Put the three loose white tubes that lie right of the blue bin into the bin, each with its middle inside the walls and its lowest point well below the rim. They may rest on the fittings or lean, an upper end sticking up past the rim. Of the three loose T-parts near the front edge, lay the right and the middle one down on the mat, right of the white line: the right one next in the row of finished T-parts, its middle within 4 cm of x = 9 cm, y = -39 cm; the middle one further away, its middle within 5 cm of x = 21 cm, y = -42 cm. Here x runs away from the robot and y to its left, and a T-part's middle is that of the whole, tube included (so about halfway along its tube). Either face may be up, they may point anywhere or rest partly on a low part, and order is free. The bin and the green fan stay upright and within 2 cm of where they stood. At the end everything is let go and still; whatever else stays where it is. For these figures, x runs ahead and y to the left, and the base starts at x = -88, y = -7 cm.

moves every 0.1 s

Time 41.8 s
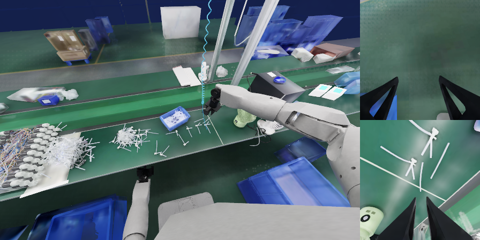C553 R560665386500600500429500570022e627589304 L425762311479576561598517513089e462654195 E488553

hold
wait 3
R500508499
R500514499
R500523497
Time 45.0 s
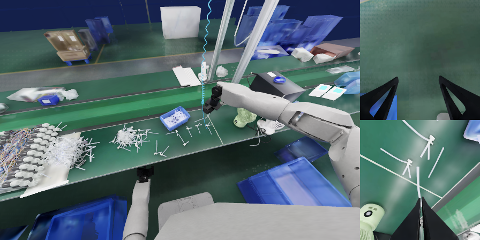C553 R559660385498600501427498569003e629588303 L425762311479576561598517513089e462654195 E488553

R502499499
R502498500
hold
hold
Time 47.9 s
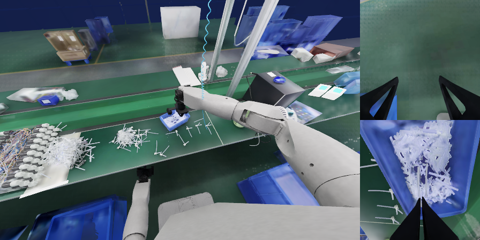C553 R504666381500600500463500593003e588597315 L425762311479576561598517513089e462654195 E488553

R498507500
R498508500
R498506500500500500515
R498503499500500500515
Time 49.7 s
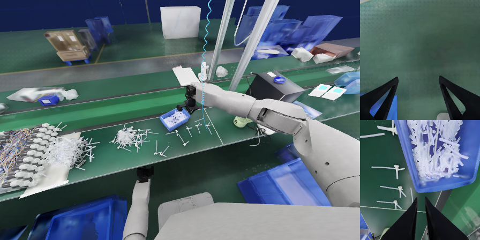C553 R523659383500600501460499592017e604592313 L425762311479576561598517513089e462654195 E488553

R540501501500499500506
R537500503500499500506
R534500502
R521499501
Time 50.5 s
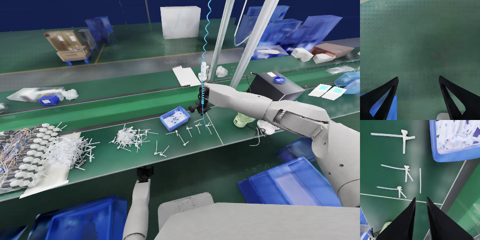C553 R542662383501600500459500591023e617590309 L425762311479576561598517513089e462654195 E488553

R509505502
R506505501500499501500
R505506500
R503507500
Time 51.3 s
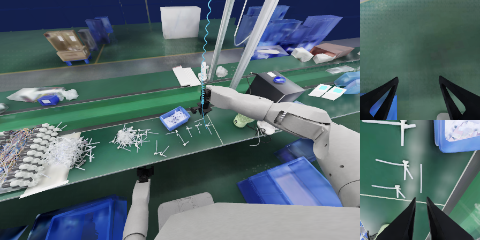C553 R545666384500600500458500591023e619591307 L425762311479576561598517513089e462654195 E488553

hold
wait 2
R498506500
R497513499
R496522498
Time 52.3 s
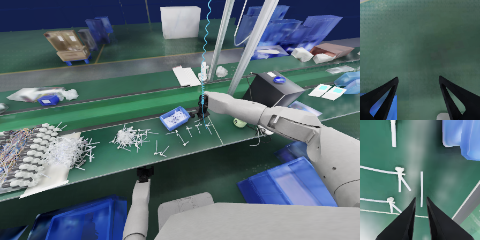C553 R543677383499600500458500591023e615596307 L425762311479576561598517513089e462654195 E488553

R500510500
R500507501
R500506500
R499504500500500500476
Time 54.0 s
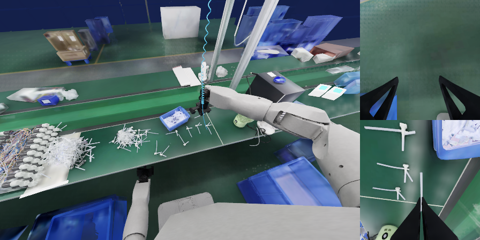C553 R542665383500600501458499591002e618591308 L425762311479576561598517513089e462654195 E488553

R501484501
R501493501
hold
hold
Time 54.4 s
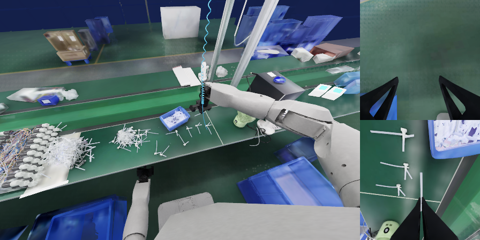C553 R542660384499600501458499591002e618589309 L425762311479576561598517513089e462654195 E488553

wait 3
R489500501500498500498
R477500502500496500498
R466500502500493500498
R459498502500491500498
R458497503500490500498
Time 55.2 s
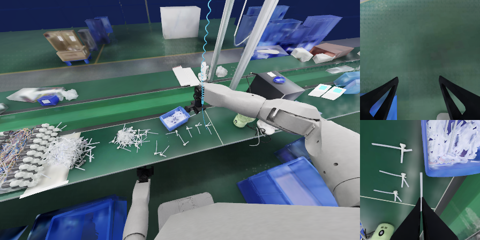C553 R531661384499600500451500587002e610590312 L425762311479576561598517513089e462654195 E488553

R459496504501489500498
R462497505501489500498
R462498504501489500498
R461498504501489500498
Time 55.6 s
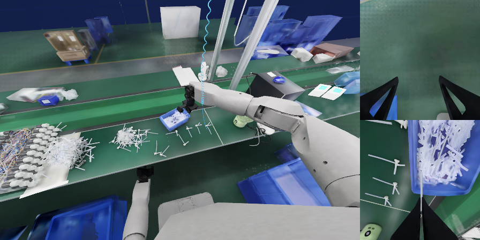C553 R517660386500600500439500579002e599590316 L425762311479576561598517513089e462654195 E488553

R461498503500489500498
R462498503500491500498
R464499503501492500498
R468503503501493500498
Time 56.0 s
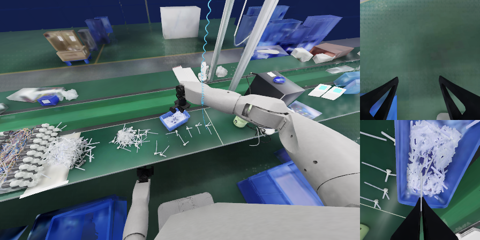C553 R505660386499600500430500572002e588590318 L425762311479576561598517513089e462654195 E488553

R474507502500495500498
R484506501
R489508501
R492510502
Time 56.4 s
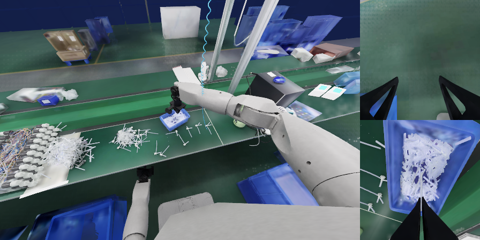C553 R497662387500600499427500569002e580591319 L425762311479576561598517513089e462654195 E488553

R494511502
R496511500
R497510499
R496509499
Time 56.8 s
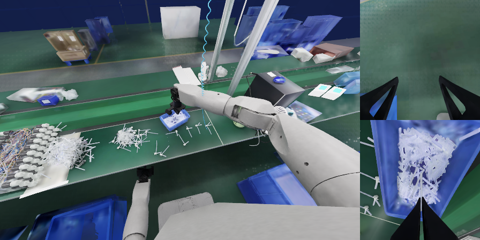C553 R497666387500600499428501569002e578592318 L425762311479576561598517513089e462654195 E488553

R497507500
R498507500
R498507500
R498505500501499500516
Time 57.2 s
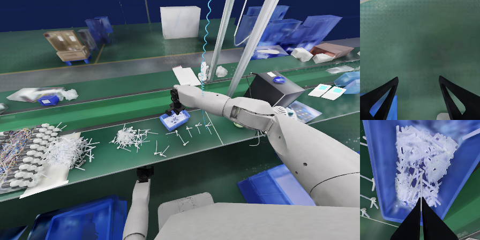C553 R497668387500600499428501569002e577593318 L425762311479576561598517513089e462654195 E488553

R498502500501499500516
R498500500501499500512
hold
hold
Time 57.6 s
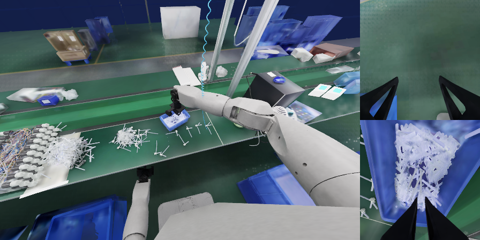C553 R497669388500600500428500569016e577593318 L425762311479576561598517513089e462654195 E488553

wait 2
R499492499
R499484498
R502479490500496501500
R505475484500493500500
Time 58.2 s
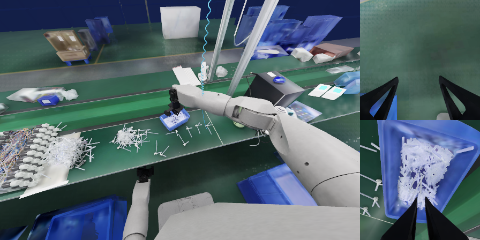C553 R495664384499600501424499565016e580592318 L425762311479576561598517513089e462654195 E488553

R510482479500488500500
R509491476500484500500
R509498474500482500500
R508501475500482499500
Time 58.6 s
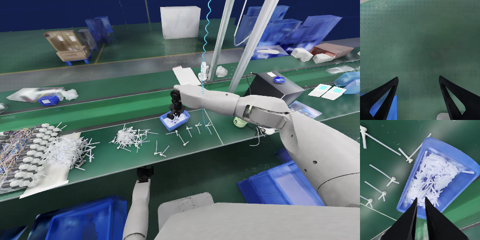C553 R497659374499600501411499546016e589589318 L425762311479576561598517513089e462654195 E488553

R507501477500482499500
R507500479500482500500
R506499479500482500500
R507499480500482500500
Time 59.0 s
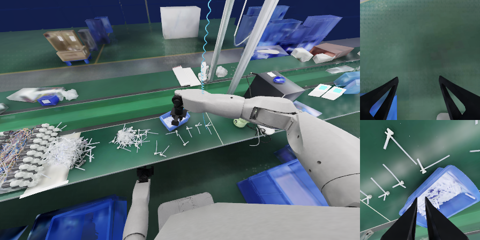C553 R499660365500600500402500521016e595589317 L425762311479576561598517513089e462654195 E488553

R506499480500482500505
R505498480500482500505
R505499480500483500505
R505499481500483500500
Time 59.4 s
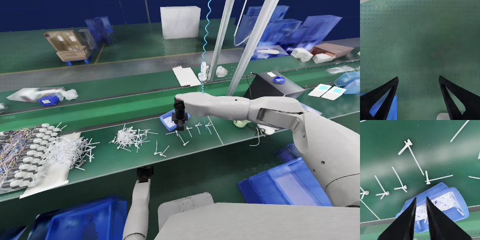C553 R501660356500600499400500495021e600588316 L425762311479576561598517513089e462654195 E488553

R506499480500482500500
R506498479501482500500
R506499477501482500500
R506500477500483500500e512506493
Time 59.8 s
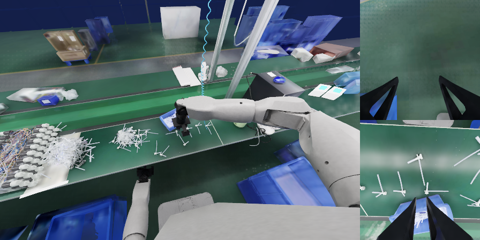C553 R502660348500600500404500472022e604587316 L425762311479576561598517513089e462654195 E488553

R504500486500490500500e508508494
R504504487499493500500
R505507485499492499500
R505506488500493499500
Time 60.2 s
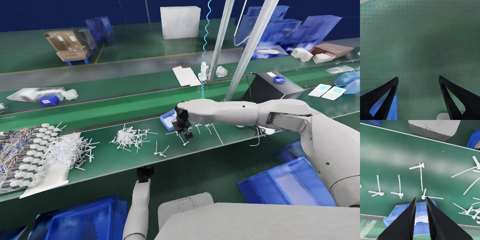C553 R503660342500600500410500457022e607589314 L425762311479576561598517513089e462654195 E488553

R503507491500495500500
R502507494500496500500
R503508495
R502507495500498500500
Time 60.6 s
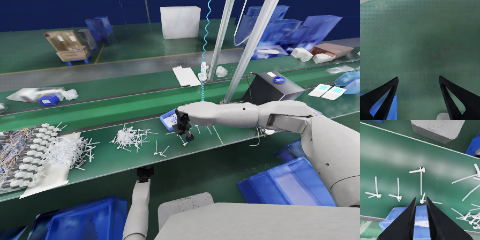C553 R504663340500600500412500452022e607590313 L425762311479576561598517513089e462654195 E488553

R501507497
R502508498
R502507499
R502505499
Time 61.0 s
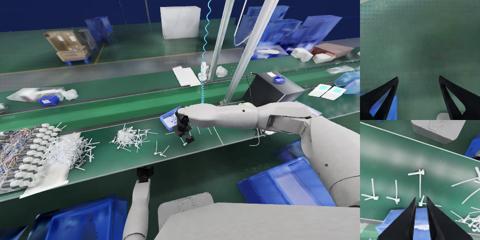C553 R504665339500600500413500451022e608591313 L425762311479576561598517513089e462654195 E488553

R501502500
hold
hold
R503507497
R505513494
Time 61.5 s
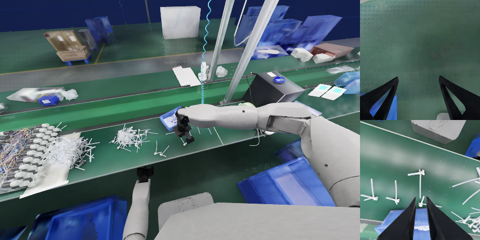C553 R504666339499600501413500451022e608592312 L425762311479576561598517513089e462654195 E488553

R507522491499501500500
R508528489499502500500
R506526491
R504521495
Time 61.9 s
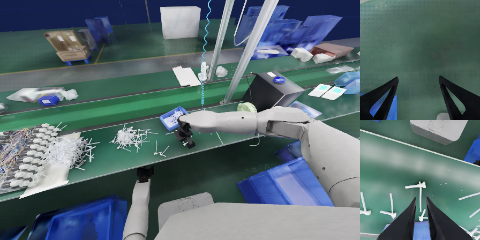C553 R506676335499600500412499452022e609596309 L425762311479576561598517513089e462654195 E488553

R502514499
R500509501e498510495
R499507501e498509495
R499507499
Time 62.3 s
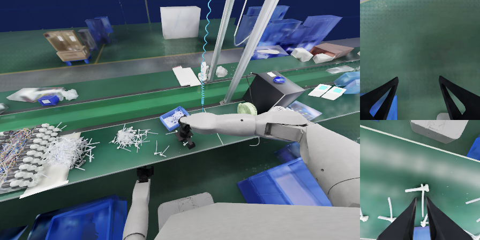C553 R507679336499600500412499453022e609599308 L425762311479576561598517513089e462654195 E488553

R500506497500500499478
R500503498500500499477
R498503496499500501490
R496503495
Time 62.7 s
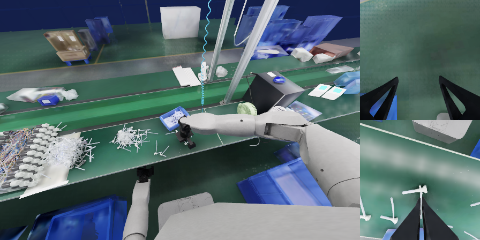C553 R508679337501600502412502453003e609599308 L425762311479576561598517513089e462654195 E488553

R496503495
R496503495
R496495495
R497486495
R498473498
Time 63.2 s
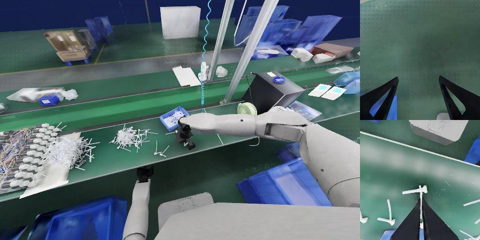C553 R506677333499600498412499452003e609598308 L425762311479576561598517513089e462654195 E488553

R500463503
R502461508
R502463508
R503479504
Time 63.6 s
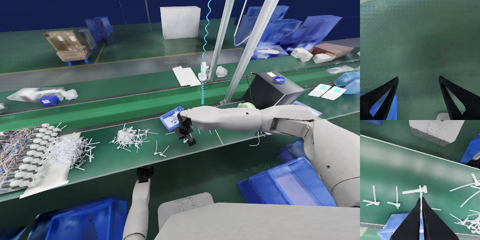C553 R506665334499600499412499452003e611593310 L425762311479576561598517513089e462654195 E488553

R502491503
R503499502
R503500501
R503500502
R503500502
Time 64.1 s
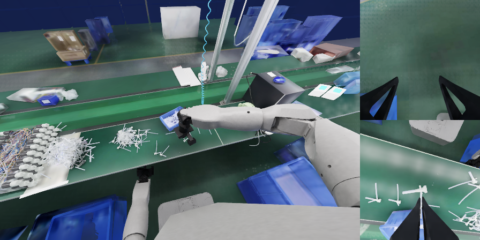C553 R506663335498600500412498452003e611592311 L425762311479576561598517513089e462654195 E488553

R502499501
hold
hold
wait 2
R511501505500502500497
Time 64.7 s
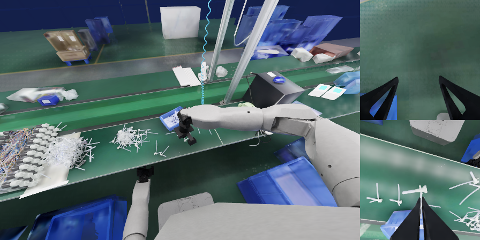C553 R507663335499600500412499453003e612592310 L425762311479576561598517513089e462654195 E488553

R522502510500505500497
R532503514500507500497
R536503515500508500497
R535502514500509500497
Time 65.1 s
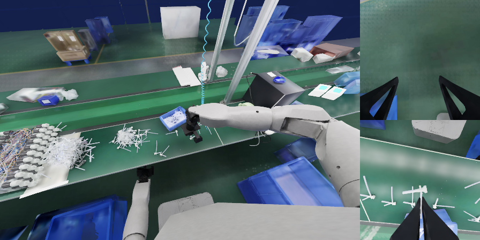C553 R519664340500600500408500461003e620590307 L425762311479576561598517513089e462654195 E488553

R535503514500510500497
R534503515500510500497
R534503514500510500497
R534503514500510500497
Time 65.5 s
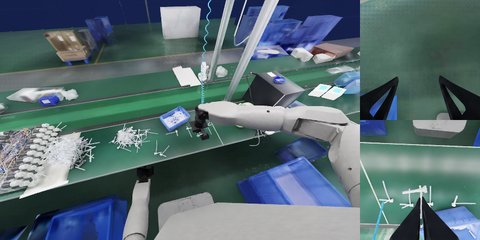C553 R532664346501600501404501474003e629588303 L425762311479576561598517513089e462654195 E488553

R535502514500511500497
R535503514499511501497
R534503514499511501497
R535503515500511500497
